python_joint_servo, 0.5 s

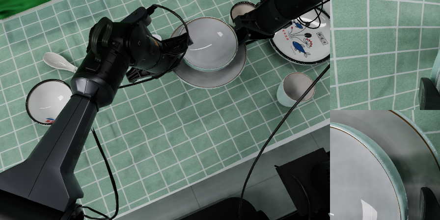R joints -3 97 -66 28 59 -12, 348 -234 116, 15 39 -91, -7 -91 -41, 13. L joints -40 117 -99 -17 53 -36, 350 -65 118, 12 -44 -89, 3 -89 45, 11. Camera 94 54 681, 28 -11 -95, -38 -92 0
right.servo_j([-0.061, 1.699, -1.159, 0.482, 1.027, -0.209])
right.gripper.move(0.013)
left.servo_j([-0.698, 2.047, -1.728, -0.298, 0.926, -0.636])
left.gripper.move(0.011)

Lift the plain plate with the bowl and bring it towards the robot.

right.servo_j([0.190, 1.506, -0.889, 0.534, 0.871, -0.026])
right.gripper.move(0.000)
left.servo_j([-0.675, 1.717, -1.243, -0.314, 0.809, -0.560])
left.gripper.move(0.000)
